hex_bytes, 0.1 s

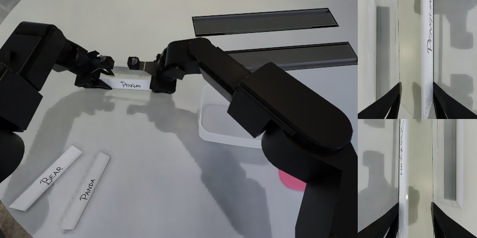R -62 510 333, -39 91 17, 9 -14 99, 43. L -217 519 348, 48 87 9, -9 15 -98, 43. Camera 562, 2 92 39, 100 -2 0

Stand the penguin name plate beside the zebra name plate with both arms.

7F17F7835800800800FFF7EA804837800800800FF1
